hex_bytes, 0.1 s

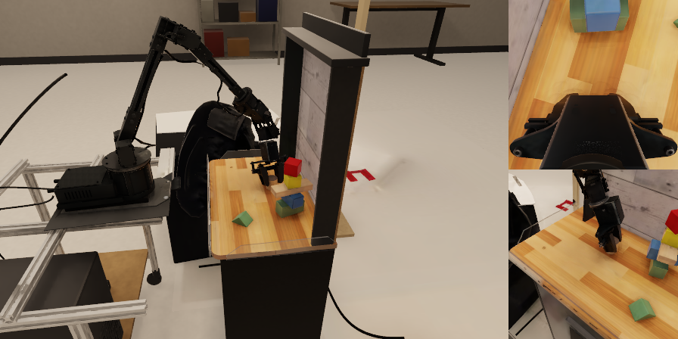R 46 440 705, 17 90 -39, -92 0 -40, 28. Camera 466, 0 50 86, 100 0 0

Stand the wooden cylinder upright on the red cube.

8447F67927E2801807A56
